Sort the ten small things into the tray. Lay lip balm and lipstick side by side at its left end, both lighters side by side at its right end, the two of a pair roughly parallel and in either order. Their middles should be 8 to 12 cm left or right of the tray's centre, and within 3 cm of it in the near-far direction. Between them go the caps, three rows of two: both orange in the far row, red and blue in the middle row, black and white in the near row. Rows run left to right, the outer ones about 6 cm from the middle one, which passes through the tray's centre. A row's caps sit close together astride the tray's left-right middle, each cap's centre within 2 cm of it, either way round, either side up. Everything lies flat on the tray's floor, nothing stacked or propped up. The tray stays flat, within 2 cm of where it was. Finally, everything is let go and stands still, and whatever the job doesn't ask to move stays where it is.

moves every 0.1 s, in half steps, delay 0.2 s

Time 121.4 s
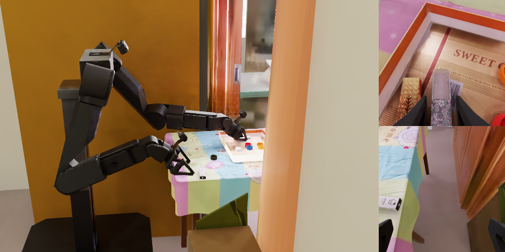C520 R504673610582556512514500401099e394673583 L569693735566565536548500412027e464657730

hold
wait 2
L508488505505500492500
L519474512510500481500
L521468511513500478500
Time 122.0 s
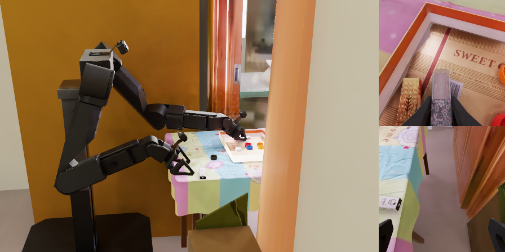C520 R504673610582556512514500401099e394673583 L570692736568563537548500412021e463657730

L519468512513498478500
L496470484508514493500
L474472454504532505500
L464466443507538502500
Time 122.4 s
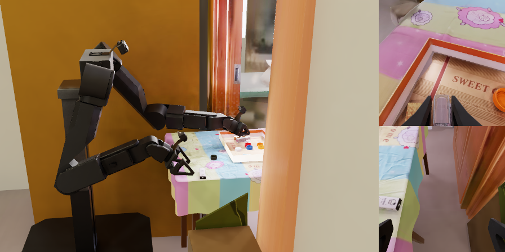C520 R504673610582556512514500401099e394673583 L573687737576553539546500411021e461658731

L465466441509538501500
L468468431507538502500
L466474432507538502500
L464482432506538504500
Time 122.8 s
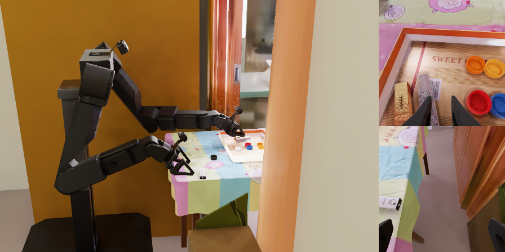C520 R504673610582556512514500401099e394673583 L566684725581556520520505402021e454663738

L463488435507538506500
L462488433506538504500
L462490433504538505500
L459494432505538507500
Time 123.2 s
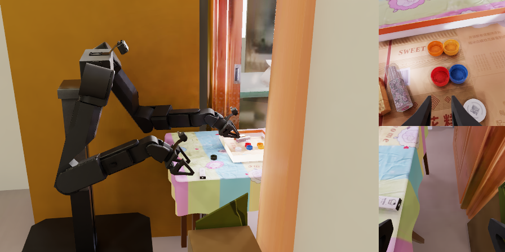C520 R504673610582556512514500401099e394673583 L558682712581559500493509401021e449664743

L461494436507536506500
L460494434506536504500
L460498434505538507500
L460500434505538507500
